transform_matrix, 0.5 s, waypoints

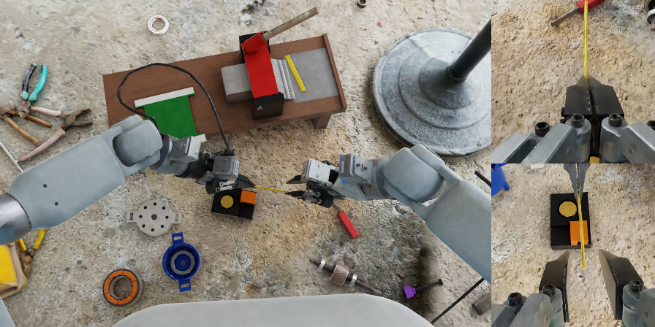R 355 -101 184, 15 63 -76, 97 -22 1, 23. L 372 -23 154, -15 -74 -66, -98 19 1, 2. Camera 104 7 1197, 29 -2 -96, -5 -100 0
right matrix: 0.165 0.975 0.149 0.355 0.741 -0.222 0.633 -0.101 0.651 0.006 -0.759 0.184; gripper: 0.023
left matrix: -0.114 -0.982 -0.148 0.372 -0.647 0.187 -0.739 -0.023 0.754 0.011 -0.657 0.154; gripper: 0.002

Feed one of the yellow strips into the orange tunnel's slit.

right matrix: 0.166 0.975 0.146 0.356 0.743 -0.221 0.632 -0.096 0.648 0.003 -0.761 0.176; gripper: 0.024
left matrix: -0.133 -0.981 -0.139 0.373 -0.653 0.192 -0.733 -0.023 0.746 -0.007 -0.666 0.154; gripper: 0.000
